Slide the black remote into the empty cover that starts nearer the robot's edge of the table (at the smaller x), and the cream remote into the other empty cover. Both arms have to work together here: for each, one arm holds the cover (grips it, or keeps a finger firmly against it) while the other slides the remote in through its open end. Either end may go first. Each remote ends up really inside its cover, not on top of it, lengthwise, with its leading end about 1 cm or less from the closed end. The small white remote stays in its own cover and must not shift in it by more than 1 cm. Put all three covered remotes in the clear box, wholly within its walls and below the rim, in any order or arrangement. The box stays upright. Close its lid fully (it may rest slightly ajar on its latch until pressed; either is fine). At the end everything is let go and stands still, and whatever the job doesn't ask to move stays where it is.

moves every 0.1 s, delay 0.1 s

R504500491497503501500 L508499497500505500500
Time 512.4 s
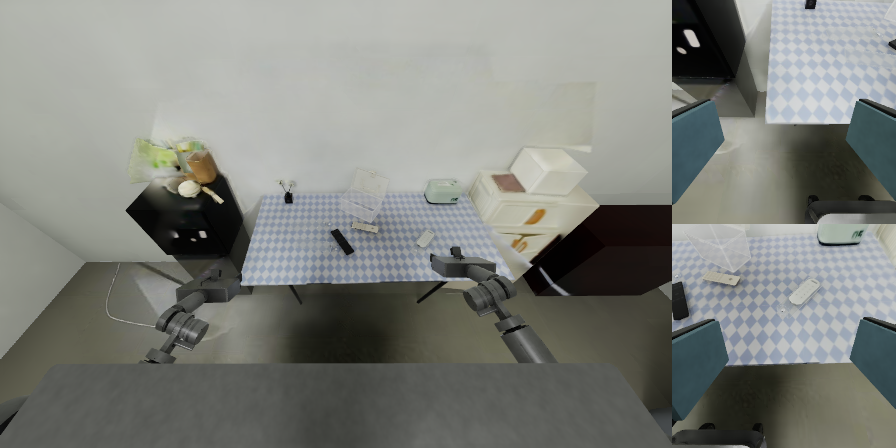C547 R600671372498567574600502501082e608633255 L406682357501565576600497502082e399636239 E500547

R506498484495506503500 L514498494500510500500
R511498473492511505500 L523496490500518501500
R515498463489514506500e512500493 L531495487500524501500
R517498457487516507500e514499493 L536494484501528501500
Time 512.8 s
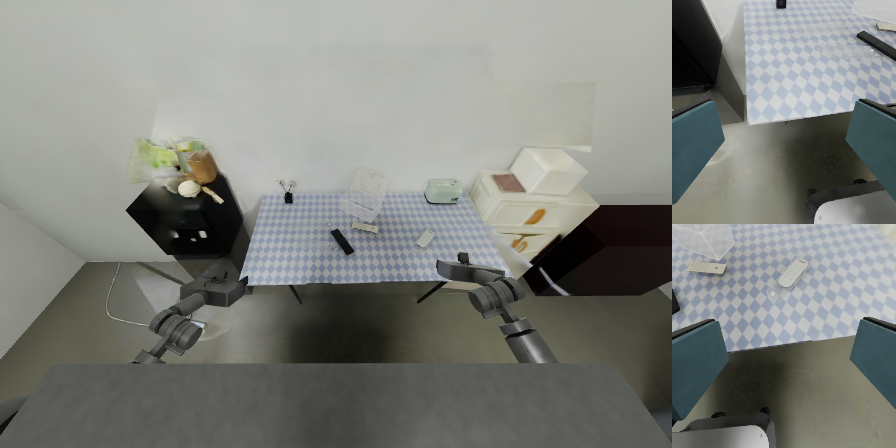C547 R605671360504576565598509484082e608634253 L417680354520565573597496477082e387633240 E500547

R522499452485517507500 L539494483501530501500
R520498452485518508500 L540494483500530501500
R519498452485519508500 L539493484501531501500
R519497452485519508500 L539493483501531501500
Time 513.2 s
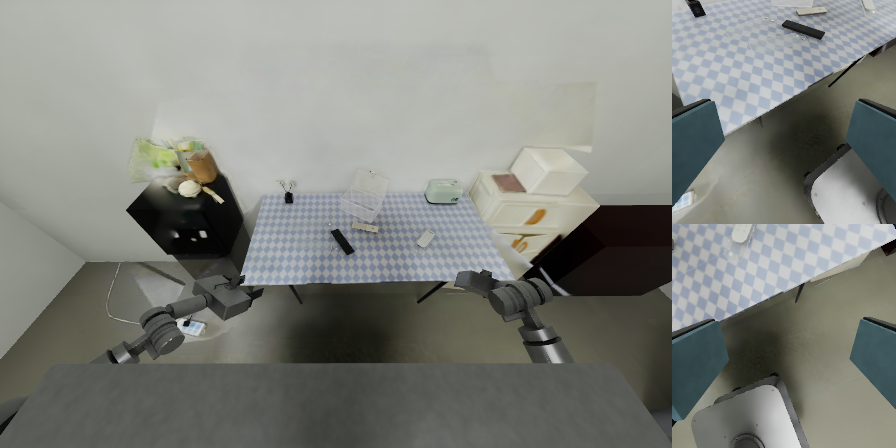C547 R614672340510589545591510460082e610634250 L434678347548564560580496440082e369624249 E500547

R520497452485518508500 L538493484501531502500
R520498453486518508500 L540492485501531501500
R520498453486519508500 L539491486501530501500
R519498456486517507500 L539491486502531501500e516471556
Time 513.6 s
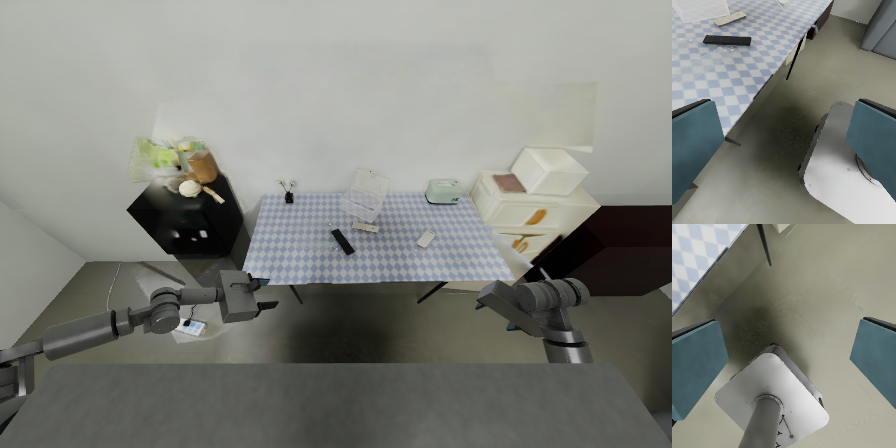C547 R622672318507598519574508434082e610634251 L452675338570564532544496410082e359609273 E500547

R518498462488515506500 L540490488502531501500e530494537
R514498471491512505500 L549487484501533498500
R510499480494509504500 L548486485501531498500
R505499491497505501500 L542490486501528499500e553512521
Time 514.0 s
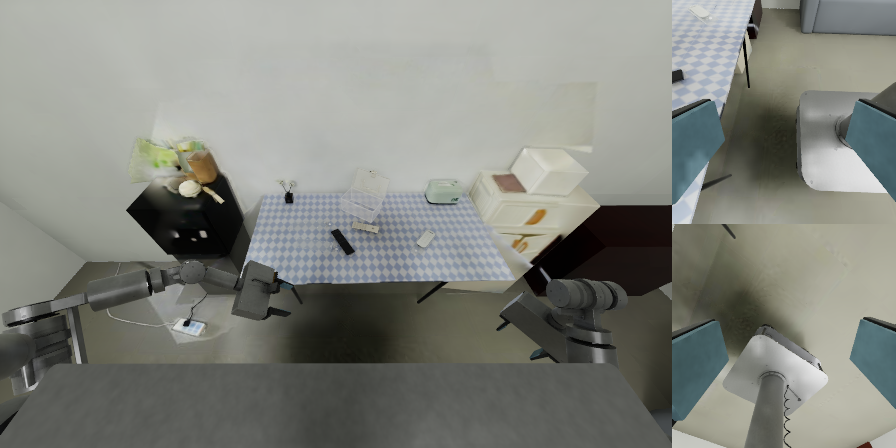C547 R629672302501600501559501419082e612634251 L468673331576565498498498400082e371603291 E500547

L539490488501525499500e557512517
R499499502 L531492490500519499500
R499499503 L523494492501515499500
R500498502 L511497497501507499500e520503503
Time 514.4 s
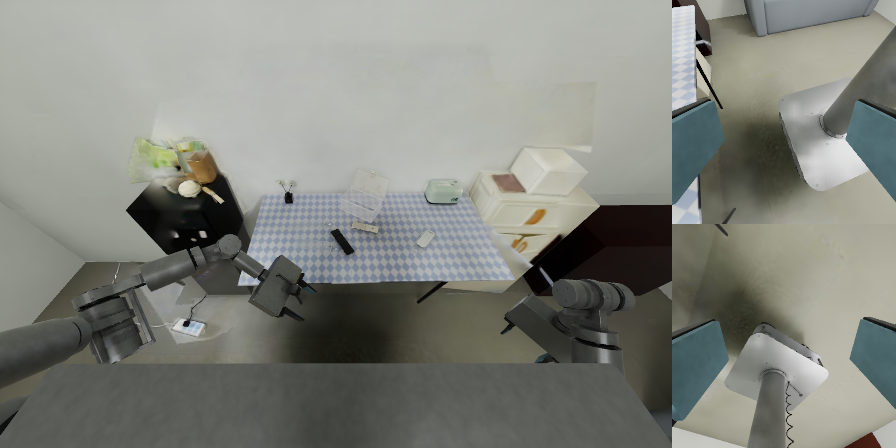C547 R630672300500600499556499417082e613634251 L482670326571565473465499406082e390606299 E500547

R500499501 L505498499e507506497
L501499499
hold
B505499502
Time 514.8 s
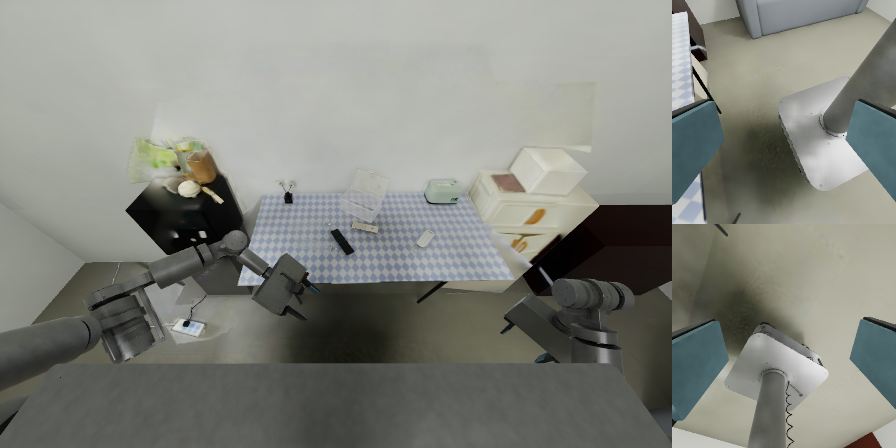C547 R630672300500600499556499417082e613634252 L484669326571564471462500407082e394606300 E500547

B510498503
B514496505
B518495506
B518494506
B519494506
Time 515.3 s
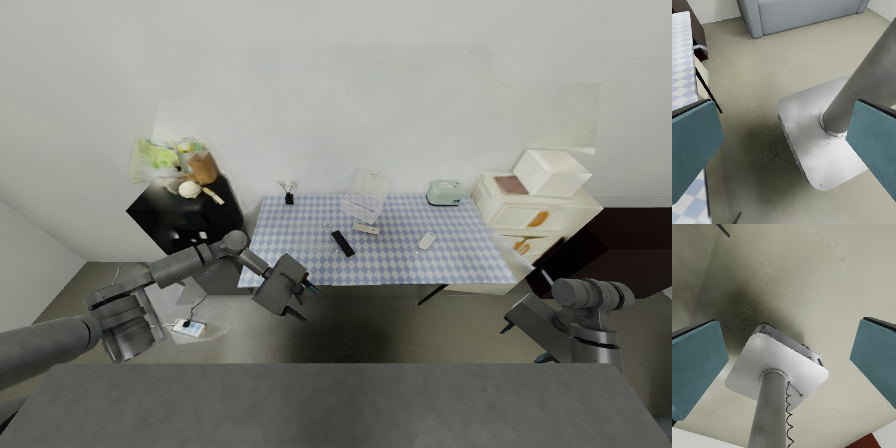C547 R625674302500600499556499417082e607636253 L479671328571564471462500408082e389609303 E500547

B518494506
B518494506
B518494507
B518494507
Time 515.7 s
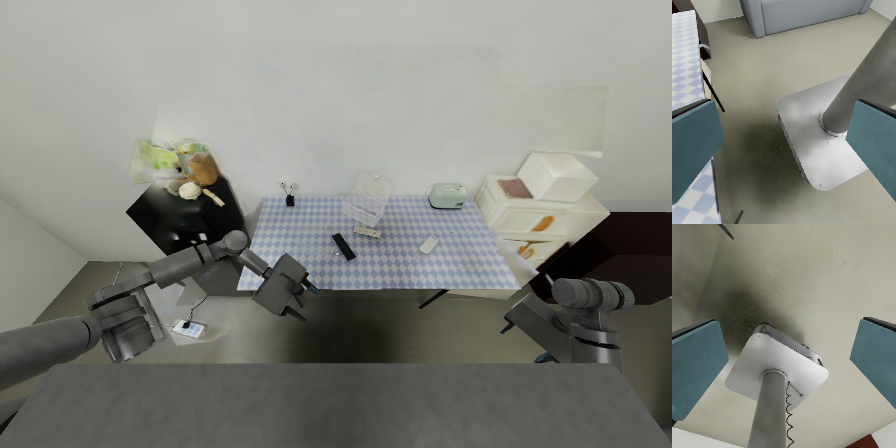C547 R626670295500600499555499417082e609632247 L481668322571564470461500408082e391605297 E500547

B519494507
B519495507
B519495506
B518494506
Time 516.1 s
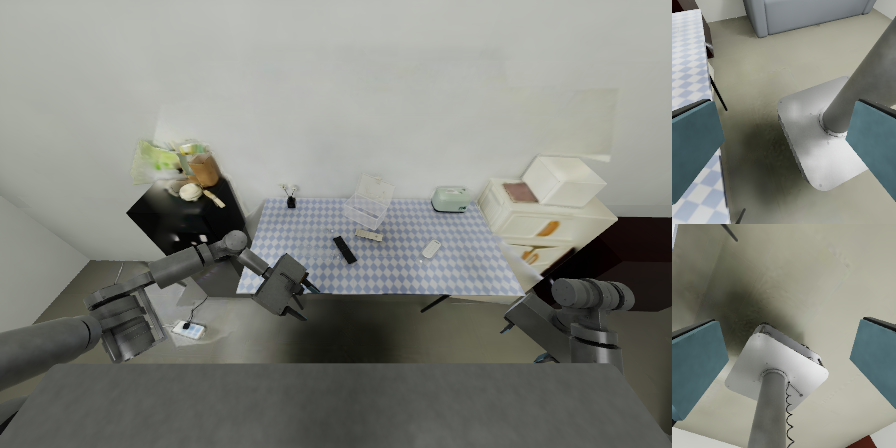C547 R626673295500600499555499416082e607635247 L480670324570564470460500408082e390608299 E500547

B518494506
B518494506
B518494506
B518494507
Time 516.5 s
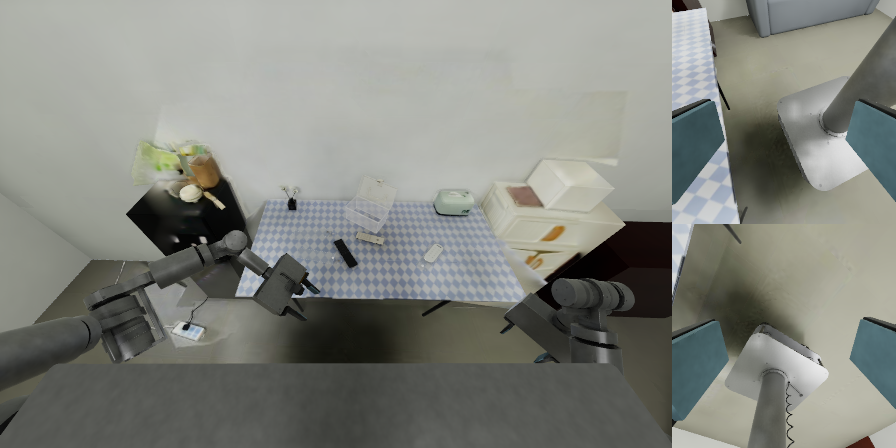C547 R625674294500600499555499417082e607636246 L480671322571564470461500408082e389608296 E500547

B518494507
B518494507
B519494506
B519494506
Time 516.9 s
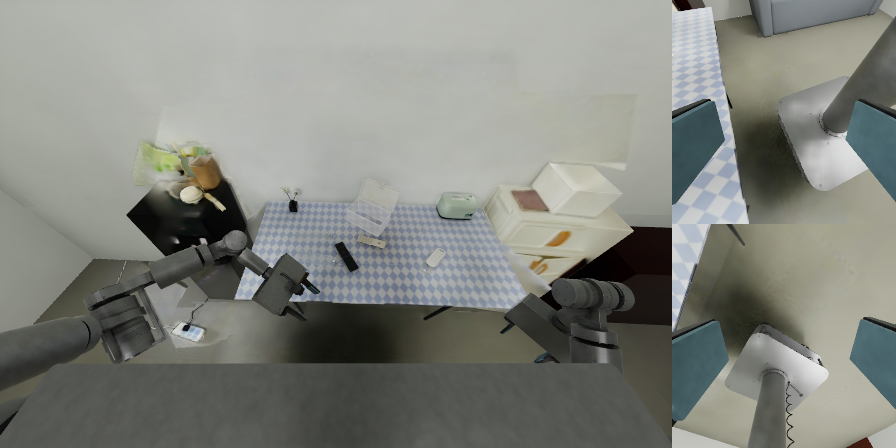C547 R626674298500600499556499417082e609636249 L480671323571564471462500408082e391609297 E500547

B519494506
B518494506
B518495507
B518495507
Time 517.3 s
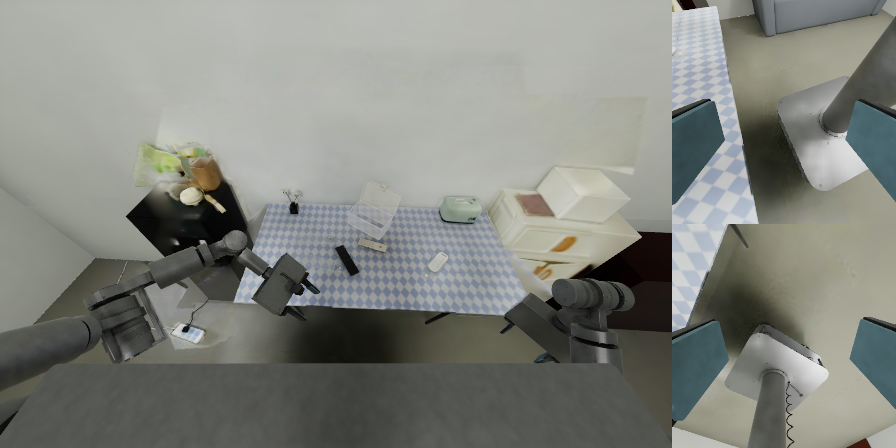C547 R626671299500600499555499417082e608633251 L481669326571564470461500408082e390606301 E500547

B518495507
B518494507
B518494506
B518494506
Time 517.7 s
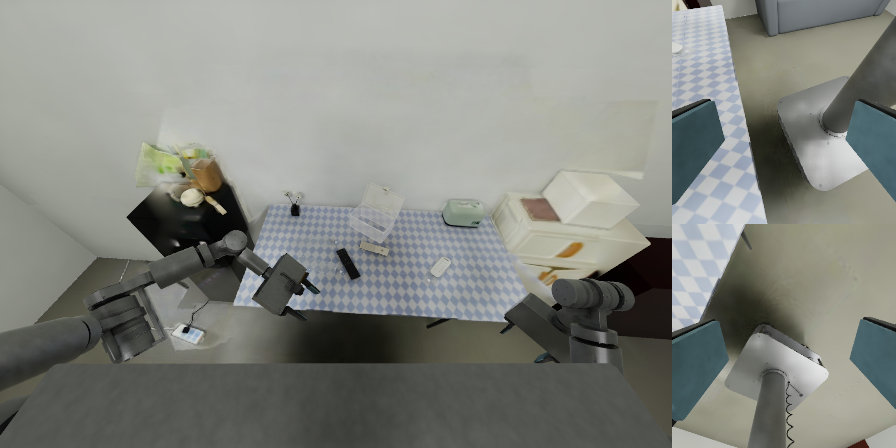C547 R625674297500600499555499417082e607636248 L479671324571564470461500408082e389608299 E500547

B519494506
B519494506
B519494507
B518494507
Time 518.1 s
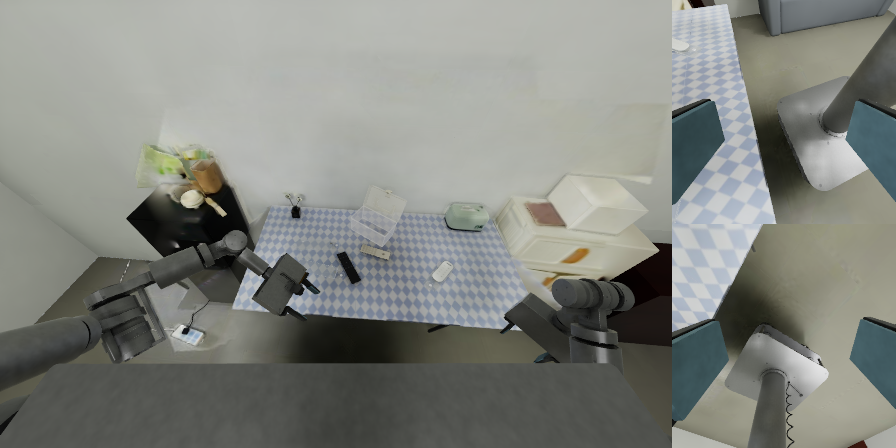C548 R625673295500600499555499417082e607635246 L479670322571564471461500408082e389608296 E500547

B518494507
B518494506
B518494506
B518494507
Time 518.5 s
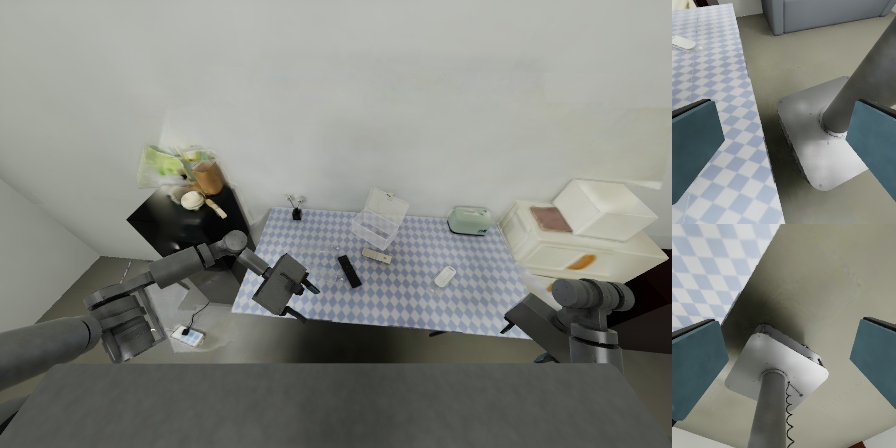C546 R626668295500600499555499417082e608630246 L481666322571564470461500408082e390603296 E500547

B518494506
B518494506
B518494507
B519494507
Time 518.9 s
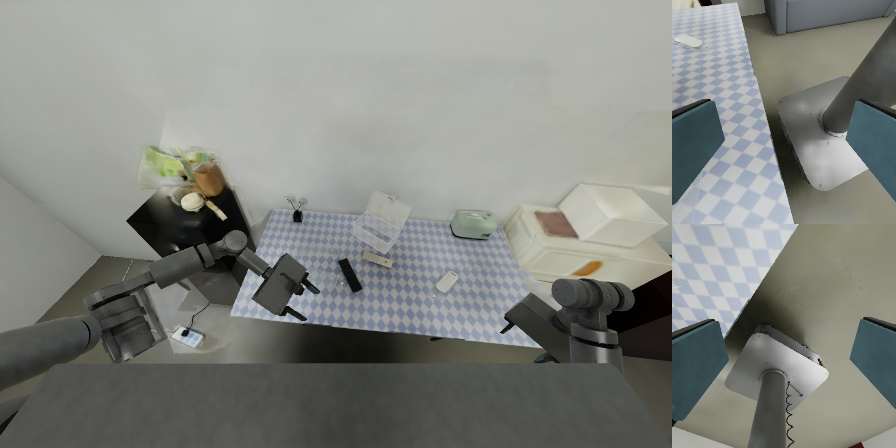C548 R625675295500600499556499417082e607637246 L479672322571564471461500408082e389610296 E500547

B519494507
B519494507
B518494506
B518494506
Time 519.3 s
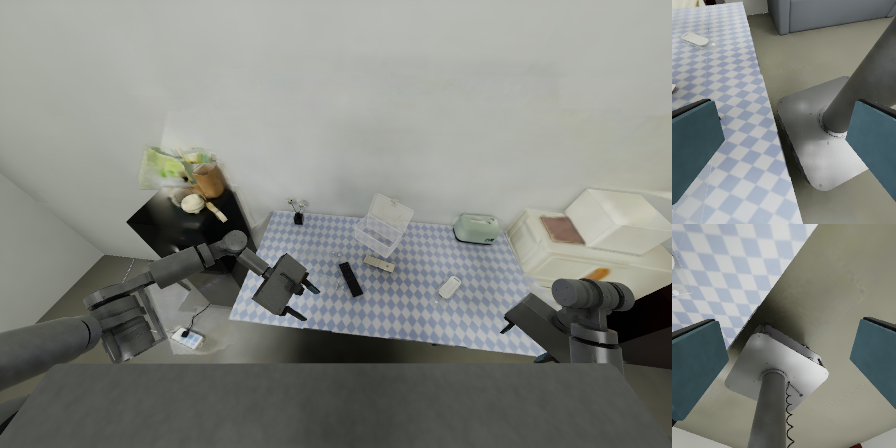C547 R626672297500600499556499417082e608634248 L480670324571564471461500408082e390607298 E500547

B518494506
B518494506
B518494507
B518494507
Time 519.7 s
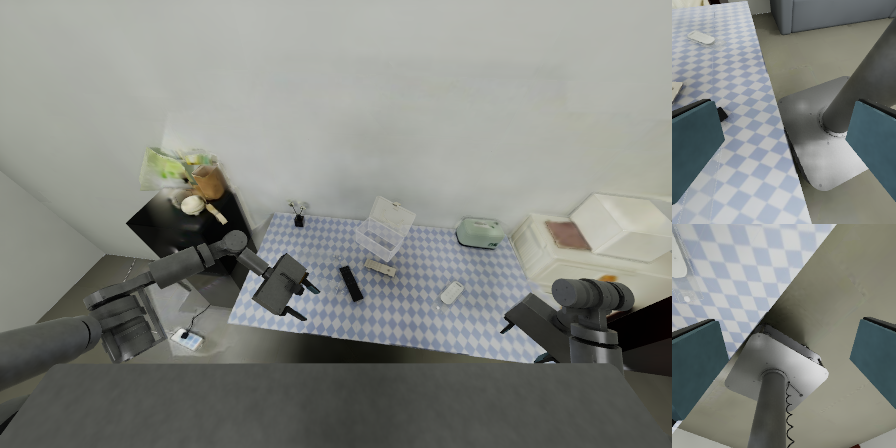C547 R625673295500600499555499416082e607635247 L479670323570564470460500408082e389607299 E500547

B518494507
B518494506
B518494506
B518494506
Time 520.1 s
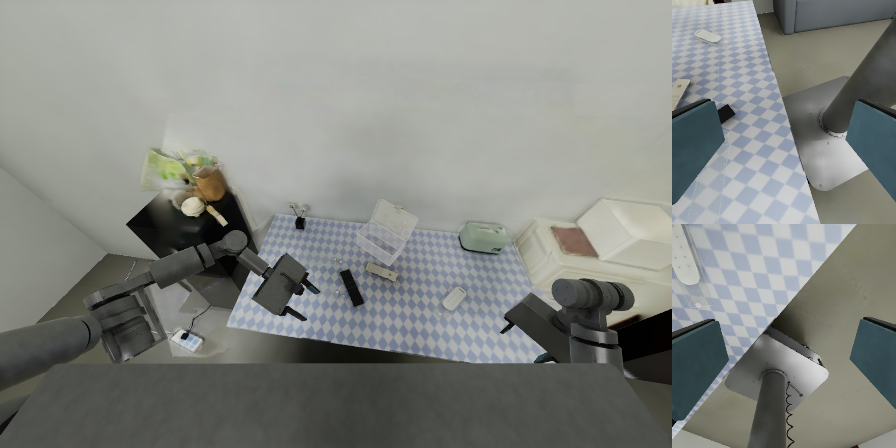C547 R629674300500600499556499417082e611636251 L483672326571564471461500408082e393609300 E500547

B519495506
B519495507
B519494507
B518494506
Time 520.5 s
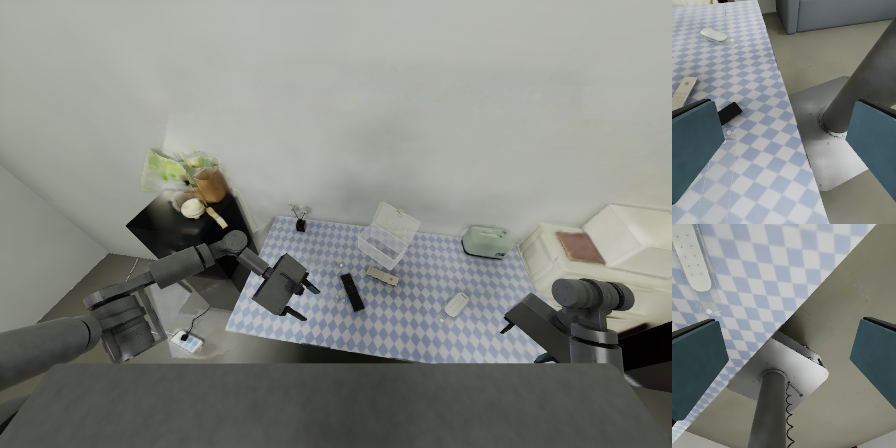C547 R626674299500600499555499416082e608636251 L480672328570564470460500408082e390609303 E500547

B518494506
B518494506
B518494507
B518494507
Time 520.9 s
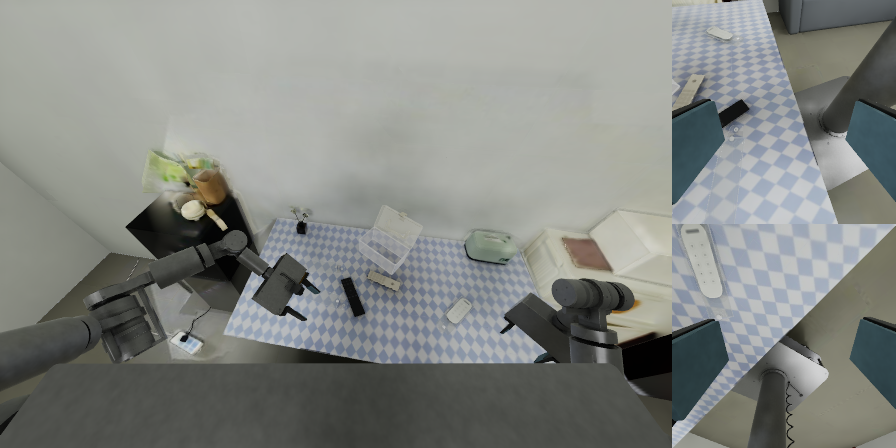C547 R626674298500600499556499417082e608637250 L480672324571564471462500408082e390609298 E500547

B518494507
B518494506
B518494506
B518494506
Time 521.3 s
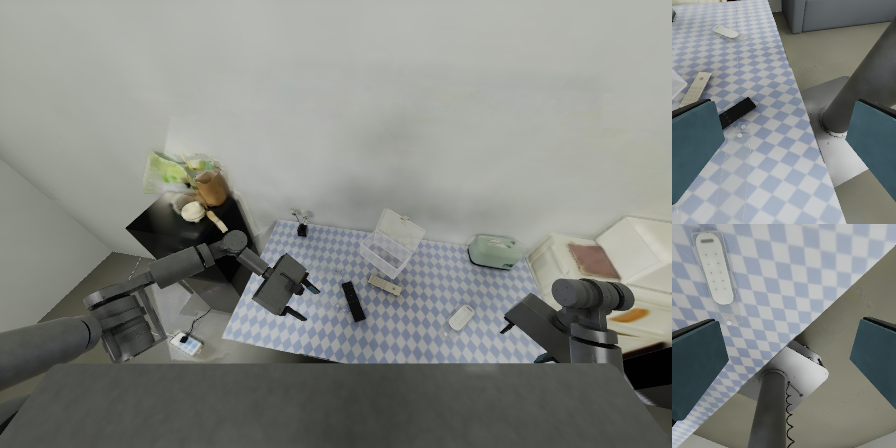C547 R631673294500600499556499417082e614635246 L485671320571564471462500407082e395608294 E500547

B518494506
B518494507
B518494507
B518494507
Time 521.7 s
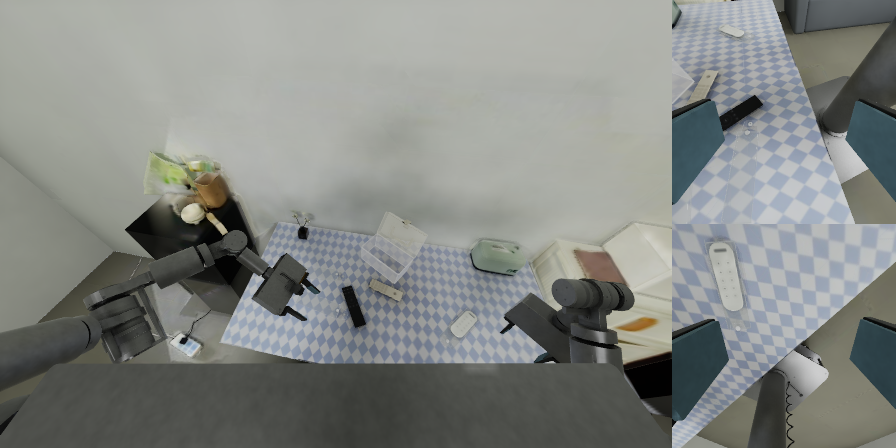C547 R627674297500600499556499417082e610636248 L481672323571564471462500408082e391609297 E500547

B518494506
B518494506
B518494506
B518494507
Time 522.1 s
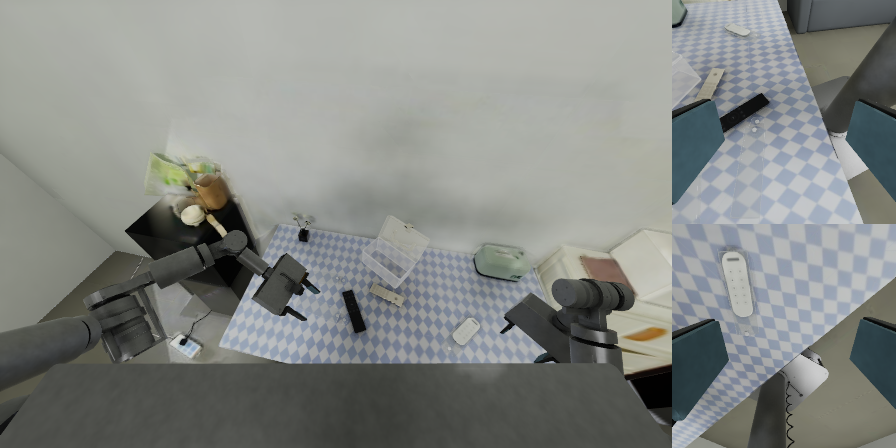C547 R625673295500600499556499417082e607635246 L479671321571564471461500408082e389608296 E500547

B518494507
B518494507
B518494506
B519494506
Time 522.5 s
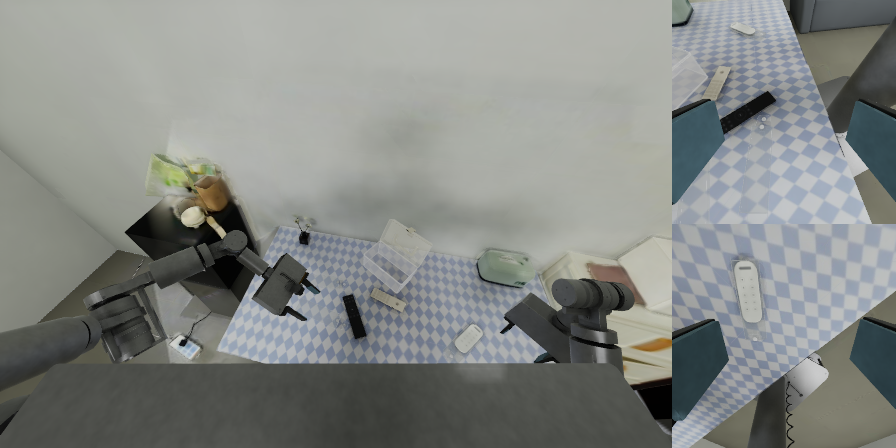C547 R625672298500600499556499417082e607634250 L479670325571564471462500408082e389607299 E500547

B519494506
B519494506
B518494507
B518494507
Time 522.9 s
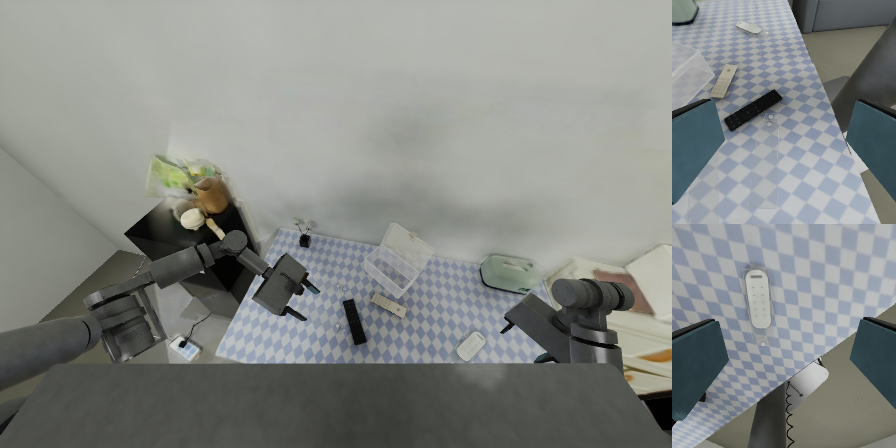C548 R628673298500600499557499418082e611636249 L482671322571564472463500407082e392608295 E500547

B518494507
B518494506
B518494506
B518494506
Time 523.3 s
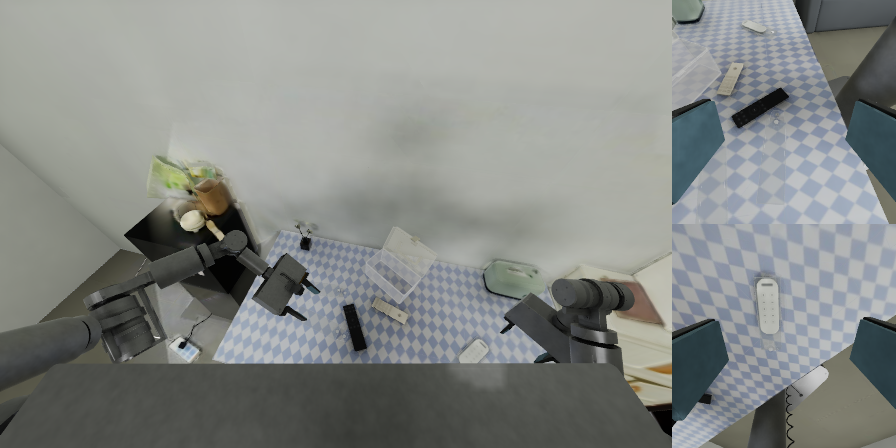C547 R626672296500600499556499417082e608634248 L480670323571564471461500408082e390607297 E500547

B518494507
B518494507
B513496505
B508497503
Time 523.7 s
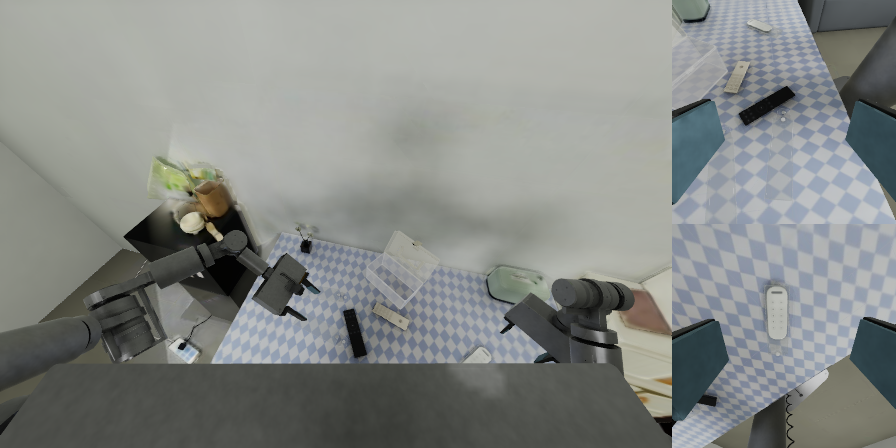C547 R626672296500600499555499417082e608635247 L481670324571564470461500408082e390607298 E500547

hold
hold
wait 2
R500507500e501507500 L500507500e501507501
R500514500e501514500 L500515500e501514501
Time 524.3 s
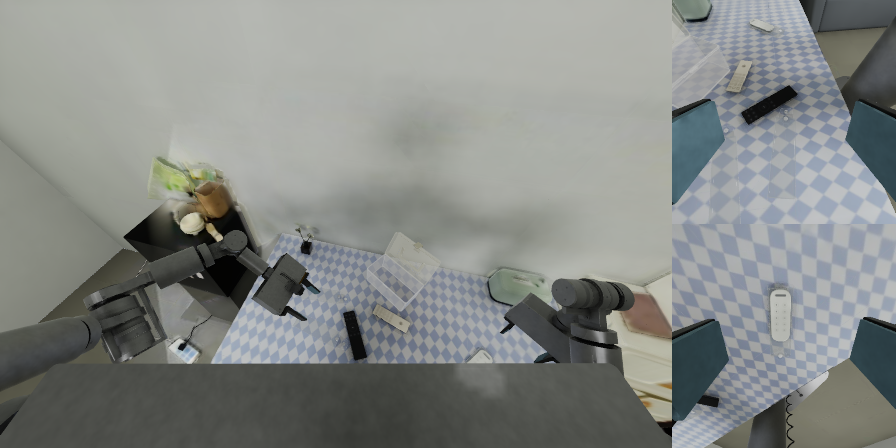C548 R625675294500600499555499417082e607638245 L479672321571564471461500408082e389610295 E500547

R500518500e500518500 L500518500e501517501
R500518500e500518500 L500518500e501518500
R500518500e500518500 L500518500e501518500
R500518500e500518500 L500518500e501518501
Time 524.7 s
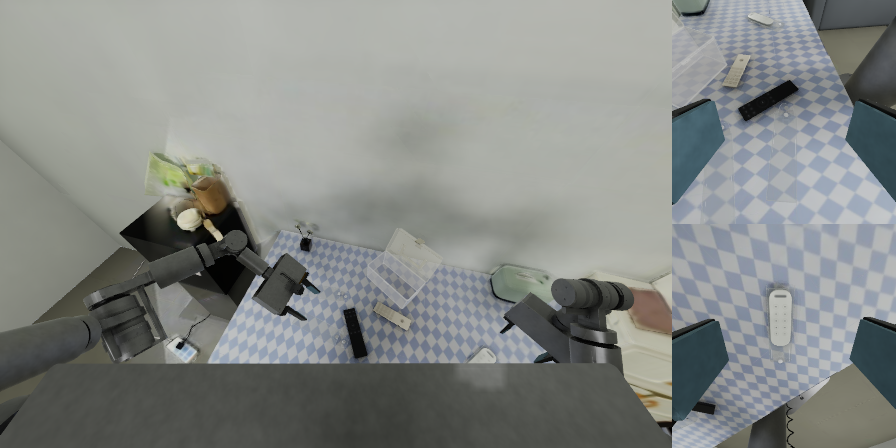C547 R625677297500600499556499417082e608639248 L479675322571564471462500407082e389612296 E500547

R500518500e500518500 L500517500e501518501
R500518500e500518500 L500518500e501518501
R500517500e500518500 L500518500e501518501
R500518500e500518500 L500518500e501518501
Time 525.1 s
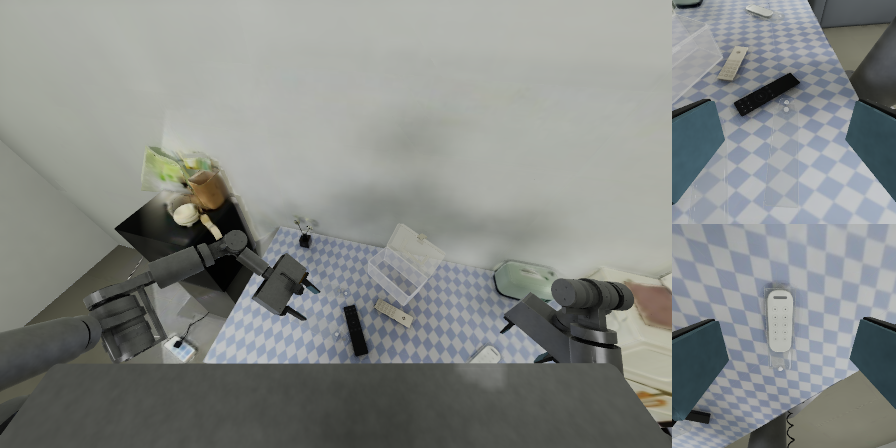C547 R627674297500600499555499417082e609636248 L481671324571564470461500408082e391609299 E500547

R500518500e500518500 L500518500e501518501
R500518500e500518500 L500518500e501518501
R500518500e500518501 L500518500e501518501
R500518500e500518500 L500518500e501518501
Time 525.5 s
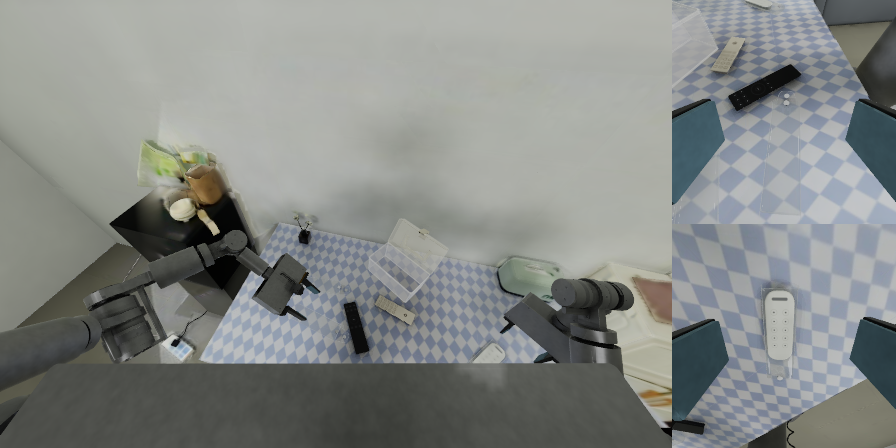C547 R624674293500600499554499416082e605636245 L479671322570564469460500408082e388609298 E500547

R500518500e500518500 L500517500e501518500
R500517500e500518500 L500517500e501518500
R500517500e500518501 L500518500e501518501
R500512500e500513500 L500512500e501512501
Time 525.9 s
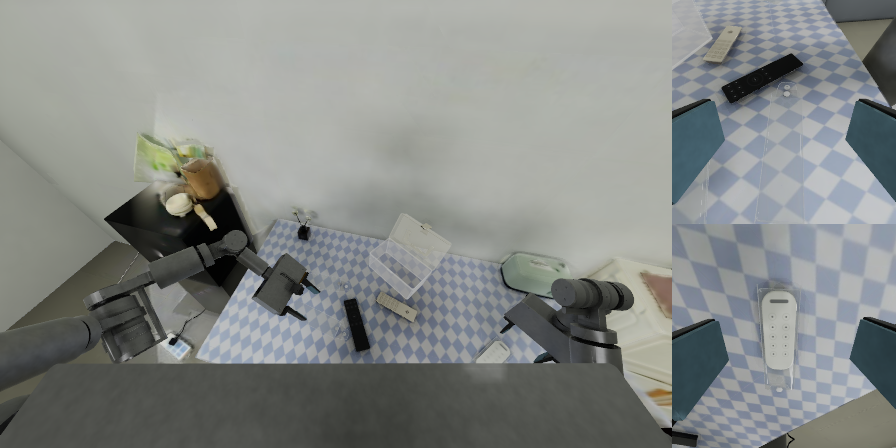C547 R630672297500600499556499417082e613634248 L484670322571564471462501407082e394606295 E500547

R500506500e500506500 L500506500e501506501
R500503500e500504500 L500503500e500503501
R500503500e501505501 L500503500e500503501
R499503500e501505501 L500503500e499504501
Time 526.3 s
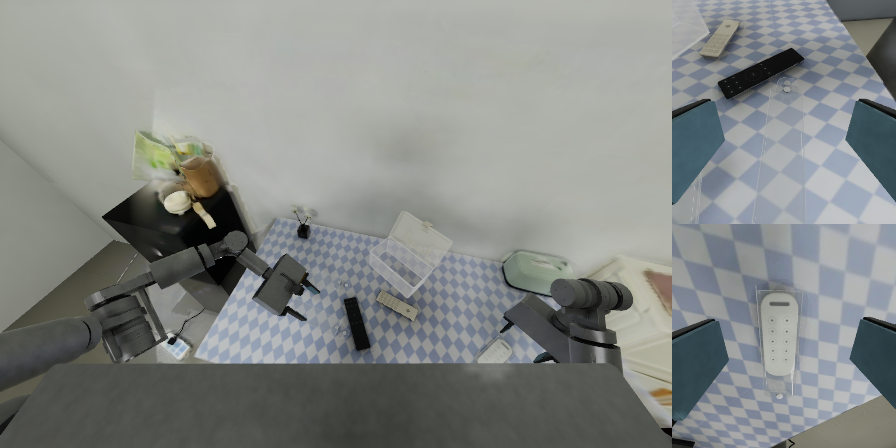C547 R629674303500600499557499418082e612636254 L483672328571564471462500407082e393609301 E500547

R500503500e500504500 L500503500e501504501
R500503500e500504500 L500502500e501503501
R500503500e500504501 L500503500e500503501
R500503500e501505501 L500503500e500504501
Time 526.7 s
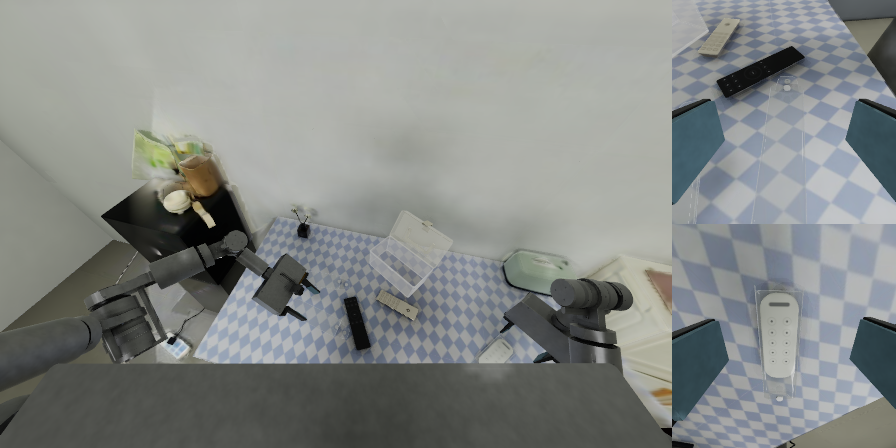C547 R629674303500600500557499418082e612636254 L483672328571564472462500407082e393609301 E500547

R500503500e501506502 L500503500e499505501
R500503500e501505501 L500503500e500504501
R500502500e501504501 L500502500e500503501
R500503500e501505501 L500503500e500503501
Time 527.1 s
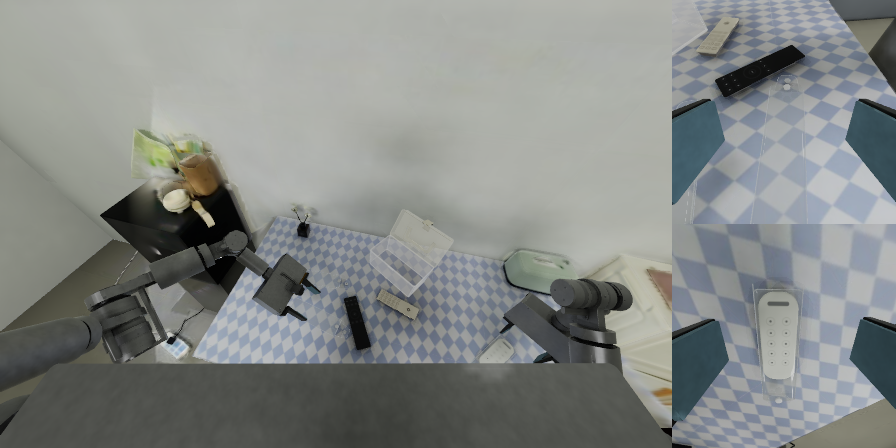C547 R625672296500600499554499416082e607634248 L480670325570564470460500408082e390607301 E500547

R500503500e501506501 L500503500e499504502
R500503500e500505501 L500503499e500504501
R500502500e500504500 L500503500e501503501
R500503500e501505501 L500503500e501504501
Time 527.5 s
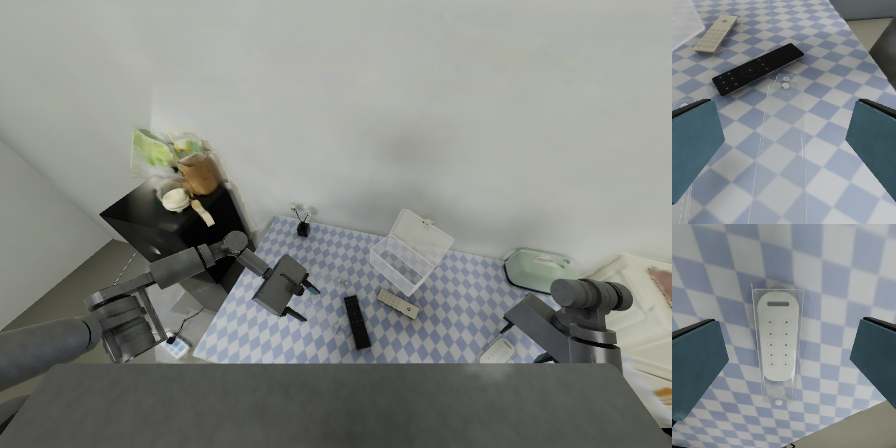C547 R625672296500600499554499416082e607634248 L480670325570564469460500408082e390607301 E500547

R500502500e501505501 Le500503501
Re500503500 Le501502501
Re500501500 Le501500501
Re500501500 Le501500501
